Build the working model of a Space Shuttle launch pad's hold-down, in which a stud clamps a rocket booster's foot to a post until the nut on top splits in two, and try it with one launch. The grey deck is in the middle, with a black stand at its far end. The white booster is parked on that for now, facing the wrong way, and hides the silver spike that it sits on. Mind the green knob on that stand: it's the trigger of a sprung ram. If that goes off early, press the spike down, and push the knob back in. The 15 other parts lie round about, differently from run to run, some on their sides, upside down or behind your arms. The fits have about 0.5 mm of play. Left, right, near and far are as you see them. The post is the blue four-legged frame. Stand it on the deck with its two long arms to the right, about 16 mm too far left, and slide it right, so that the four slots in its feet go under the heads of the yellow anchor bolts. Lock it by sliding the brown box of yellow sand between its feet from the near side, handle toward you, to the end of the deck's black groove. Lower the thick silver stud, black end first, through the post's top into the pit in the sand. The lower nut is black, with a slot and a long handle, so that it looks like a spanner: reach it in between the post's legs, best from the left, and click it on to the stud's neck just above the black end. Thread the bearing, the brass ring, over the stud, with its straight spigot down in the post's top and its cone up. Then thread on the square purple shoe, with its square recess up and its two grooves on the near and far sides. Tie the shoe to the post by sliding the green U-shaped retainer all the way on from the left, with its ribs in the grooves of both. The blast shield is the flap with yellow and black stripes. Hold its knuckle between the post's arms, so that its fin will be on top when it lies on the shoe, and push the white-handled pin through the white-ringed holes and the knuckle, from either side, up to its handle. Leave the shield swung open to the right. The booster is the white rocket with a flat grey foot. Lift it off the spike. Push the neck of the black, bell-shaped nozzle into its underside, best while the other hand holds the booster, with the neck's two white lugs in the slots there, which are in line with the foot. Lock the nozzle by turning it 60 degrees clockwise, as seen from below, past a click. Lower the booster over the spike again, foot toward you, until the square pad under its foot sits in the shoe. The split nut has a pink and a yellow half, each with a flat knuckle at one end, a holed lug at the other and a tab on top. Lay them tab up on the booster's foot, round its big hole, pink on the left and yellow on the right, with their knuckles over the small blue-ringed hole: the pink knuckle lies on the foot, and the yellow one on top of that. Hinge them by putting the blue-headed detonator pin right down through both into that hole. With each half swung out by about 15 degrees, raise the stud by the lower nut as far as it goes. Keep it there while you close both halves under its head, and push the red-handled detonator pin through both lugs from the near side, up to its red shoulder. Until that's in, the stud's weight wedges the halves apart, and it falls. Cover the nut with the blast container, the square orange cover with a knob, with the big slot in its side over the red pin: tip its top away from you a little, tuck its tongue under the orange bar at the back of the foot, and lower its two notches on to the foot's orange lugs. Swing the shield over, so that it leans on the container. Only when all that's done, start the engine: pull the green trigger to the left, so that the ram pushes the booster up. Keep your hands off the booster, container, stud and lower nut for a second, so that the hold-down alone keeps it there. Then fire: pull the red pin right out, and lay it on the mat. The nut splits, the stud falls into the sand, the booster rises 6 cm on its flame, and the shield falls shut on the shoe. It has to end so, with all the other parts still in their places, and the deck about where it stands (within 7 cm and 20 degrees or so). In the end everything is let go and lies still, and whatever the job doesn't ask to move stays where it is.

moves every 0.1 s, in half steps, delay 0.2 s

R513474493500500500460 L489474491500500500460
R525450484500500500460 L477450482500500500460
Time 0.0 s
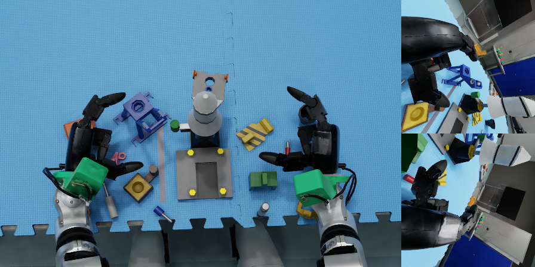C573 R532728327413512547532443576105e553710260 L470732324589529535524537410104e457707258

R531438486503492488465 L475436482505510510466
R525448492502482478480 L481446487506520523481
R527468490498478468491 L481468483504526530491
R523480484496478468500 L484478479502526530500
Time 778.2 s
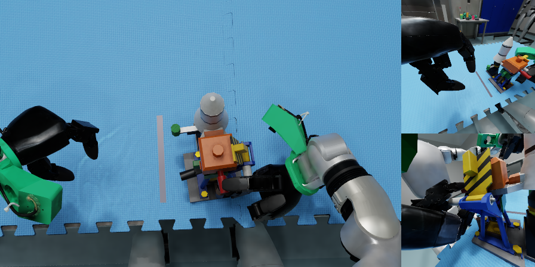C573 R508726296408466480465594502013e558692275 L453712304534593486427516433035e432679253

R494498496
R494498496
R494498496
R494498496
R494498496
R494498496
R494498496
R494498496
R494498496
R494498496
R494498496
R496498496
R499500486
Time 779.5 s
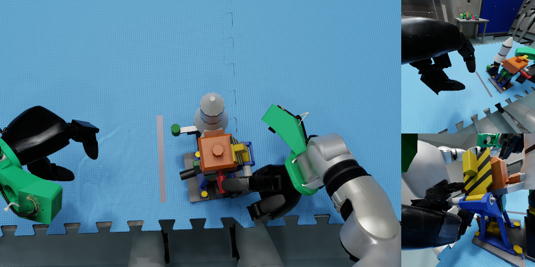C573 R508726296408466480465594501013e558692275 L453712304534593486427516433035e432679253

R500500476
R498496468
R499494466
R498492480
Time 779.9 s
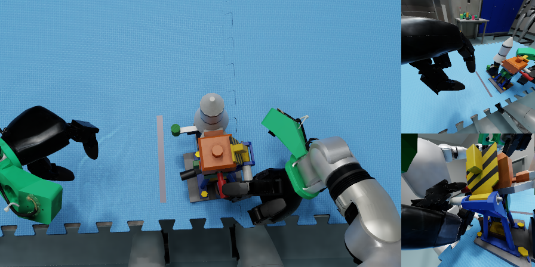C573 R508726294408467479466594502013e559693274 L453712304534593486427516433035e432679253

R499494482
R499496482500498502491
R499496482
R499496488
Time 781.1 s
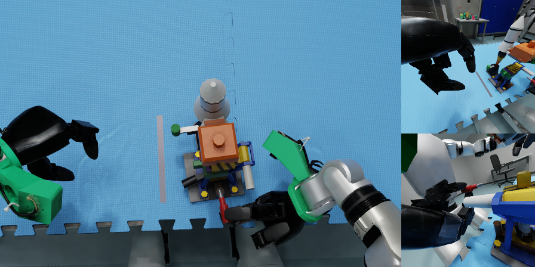C573 R509726284409467477466594500013e567696267 L453712304534593486427516433035e432679253

hold
R509488491512492497491
R517478483525482490491
R524478480533474484491
R521480482533472482491
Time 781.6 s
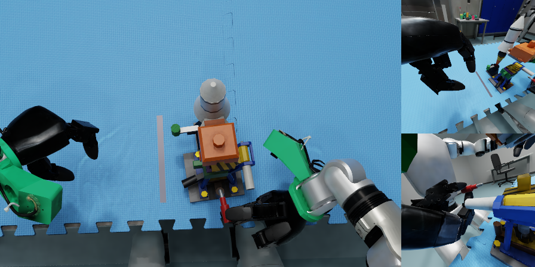C573 R510725283409469474467594503013e568696267 L453712304534593486427516433035e432679253

R523488488535472483491
R525492494536472481491
R524496496536472481491
R526498498536472481491e511456511
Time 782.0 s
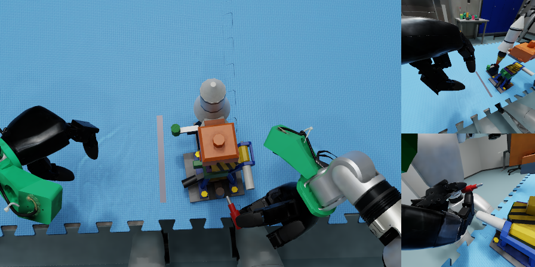C573 R515722281412485455475595517013e572690267 L453712304534593486427516433035e432679253

R528504498534472480491e511456511
R528506500534472480491
R524510498534472480491
R528510504536474479491
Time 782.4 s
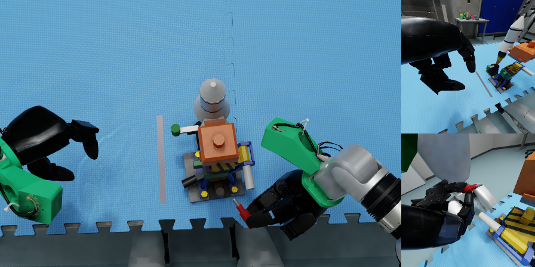C573 R519721281421505439481592533013e574683269 L453712304534593486427516433035e432679253

R527510508538474481491
R529512510538472481491
R527512512538472481491
R527514514538472479491
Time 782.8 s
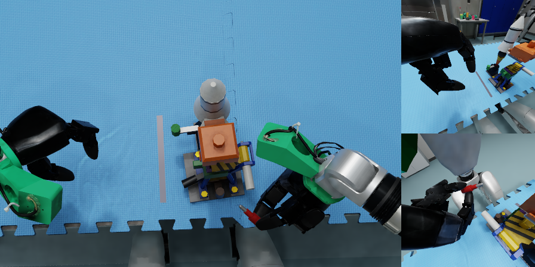C573 R523722281433526430483586548013e575679270 L453712304534593486427516433035e432679253

R527514516538474481491
R529516518538474481491
R529518520538472481491
R528518522540472479491
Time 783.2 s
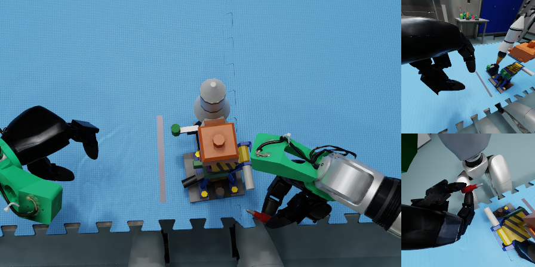C573 R528724283449547428483577562013e576676270 L453712304534593486427516433035e432679253

R528520522540472479491
R528520524540472481491
R528520528540472481491
R528522530542472481491
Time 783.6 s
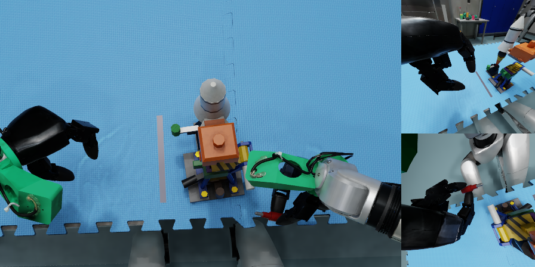C573 R532727285467565432480566573013e576674269 L453712304534593486427516433035e432679253

R528524530542472481491
R528524532542472481491
R528526532540472479491
R528526534540472479491
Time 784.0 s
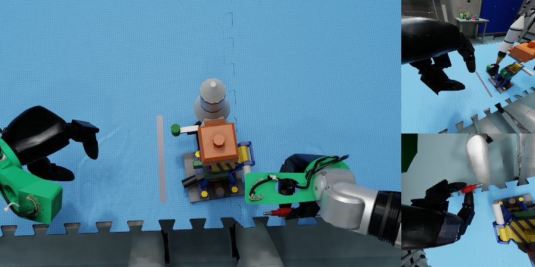C573 R537731288485581443473552581013e577673268 L453712304534593486427516433035e432679253

R529530536542472479491
R525530538542470481491
R525534540540470481491
R527538540540470481491
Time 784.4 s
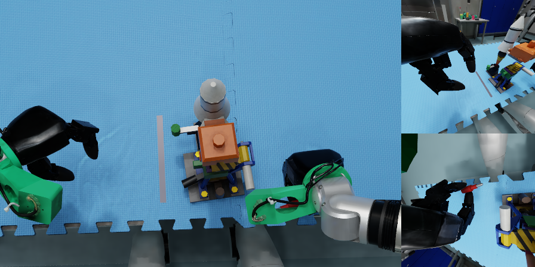C573 R541736293502592461465537586013e577674268 L453712304534593486427516433035e432679253

R525538542535474483491
R521534538531476484491
R517530535525482486491
R514520525519486489491
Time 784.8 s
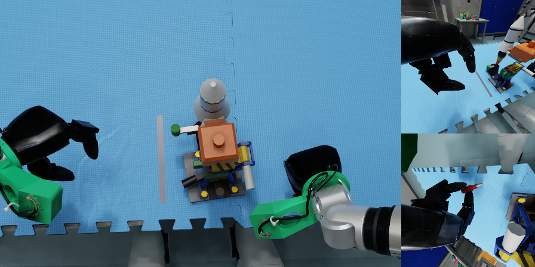C573 R545742298516597481454525585013e576677269 L453712304534593486427516433035e432679253

R511518519513492493491
R507516513510494497491
R505518510508494497491
R505516510508494497491
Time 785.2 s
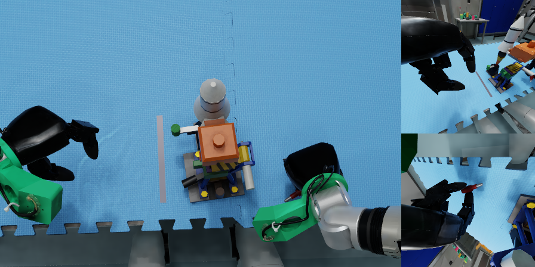C573 R547747302522597490450520584013e575680269 L453712304534593486427516433035e432679253

R505516510506494496491
R505516510506496496491
R505512510506496496491
R502508506506496498491
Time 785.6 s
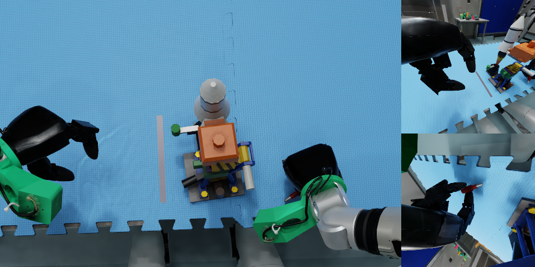C573 R547750302522597492448519584013e574682269 L453712304534593486427516433035e432679253

R504502506506496498491
R502500504
R502500504
R502500504
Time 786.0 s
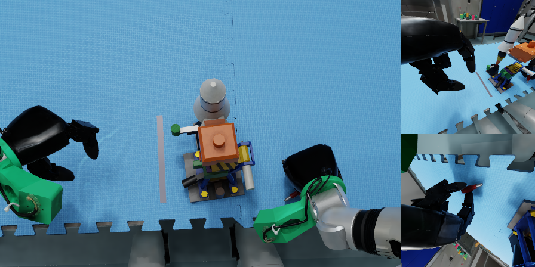C573 R547751303523597493448518584013e574683269 L453712304534593486427516433035e432679253

R502500504
R502500504
R502500504
R502500504
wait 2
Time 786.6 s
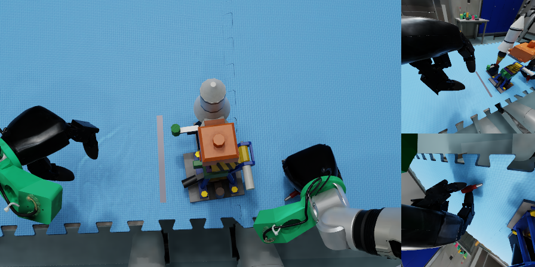C573 R547751303523597494448517583013e574683269 L453712304534593486427516433035e432679253

hold
R502504500
R502510500
R502514502
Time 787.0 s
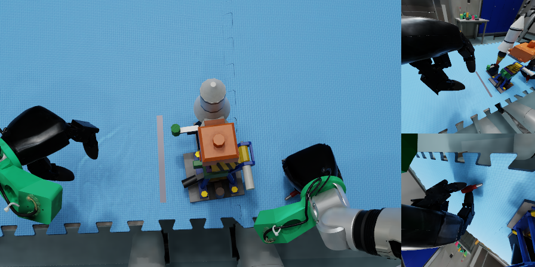C573 R547751303523597496447517583013e574683269 L453712304534593486427516433035e432679253

R502514502
R500508502
hold
hold
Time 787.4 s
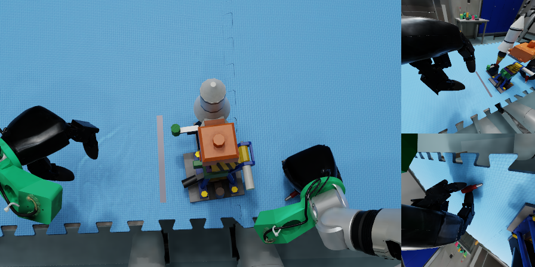C573 R548753304524597496447517583013e573685269 L453712304534593486427516433035e432679253

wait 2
R500500500500500500523
R500500500500500500523
R500500500500500500518
R500500500500500500511
